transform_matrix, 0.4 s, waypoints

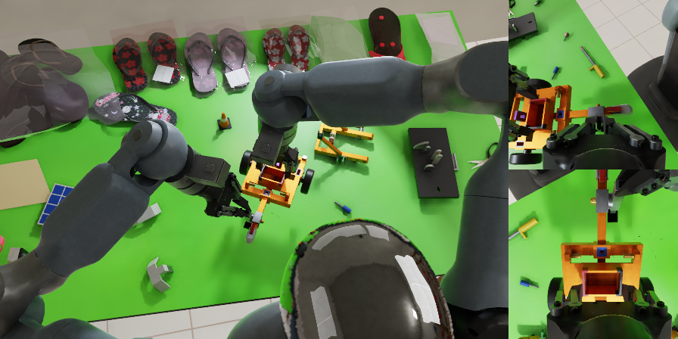R 446 -32 171, 0 0 -100, 50 87 0, 54. L 347 47 214, -12 -47 -87, -86 49 -14, 12. Camera -38 104 1206, 43 -8 -90, -18 -98 0
right matrix: -0.869 0.495 0.002 0.446 0.495 0.869 -0.002 -0.032 -0.002 -0.001 -1.000 0.171; gripper: 0.054
left matrix: -0.493 -0.862 -0.122 0.347 -0.736 0.487 -0.470 0.047 0.464 -0.142 -0.874 0.214; gripper: 0.012

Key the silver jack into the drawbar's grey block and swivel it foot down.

right matrix: -0.869 0.495 0.001 0.446 0.495 0.869 -0.002 -0.032 -0.002 -0.001 -1.000 0.171; gripper: 0.013
left matrix: -0.372 -0.868 -0.329 0.360 -0.806 0.478 -0.350 0.042 0.461 0.135 -0.877 0.215; gripper: 0.000
